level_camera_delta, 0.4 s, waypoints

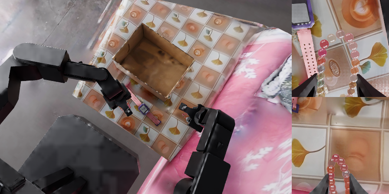R 193 865 77, -27 95 15, 49 0 87, 24. L -118 863 149, 9 99 -11, -82 1 -58, 49. Camera 947, -1 98 19, 100 1 0

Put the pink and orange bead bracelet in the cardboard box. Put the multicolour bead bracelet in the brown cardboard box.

R497482507500503499489 L503484506502500499489
